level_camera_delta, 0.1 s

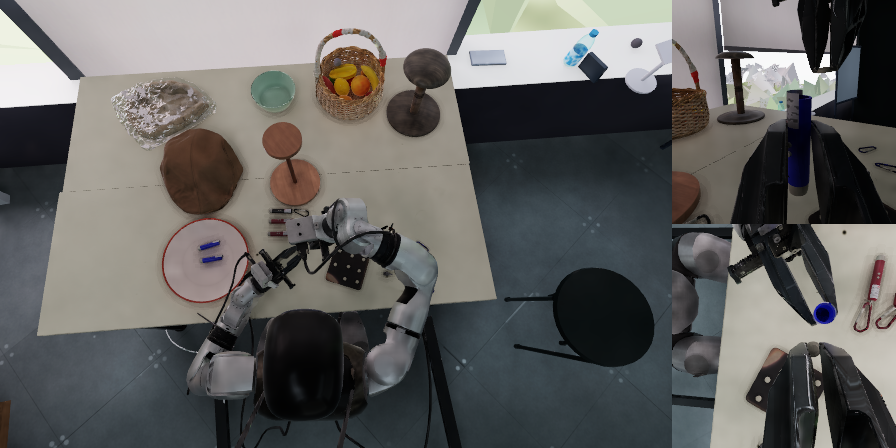R -49 794 198, -46 88 -13, -20 4 98, 7. L -81 836 195, 76 -26 60, 63 2 -78, 12. Camera 989, 1 95 30, 100 -1 0

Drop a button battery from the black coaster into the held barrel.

R498491504503501502493 L500500500500500500488
